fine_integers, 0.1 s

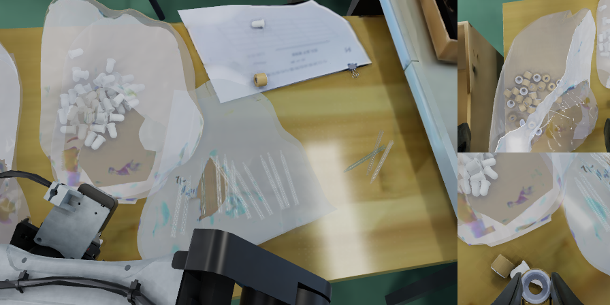R 216 42 75, 65 -36 -67, -51 -86 -4, 21. L 279 291 314, 50 -1 -87, -1 -100 0, 98. Camera 9 -5 707, 44 -20 -88, -9 -98 18
21630,4237,7470,26052,-7458,11819,2074,27865,29144,31363,30327,-94,8045,9807

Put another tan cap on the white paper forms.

23736,-1257,9094,27151,-9154,11337,1464,27859,29134,31370,30318,-92,8045,9820
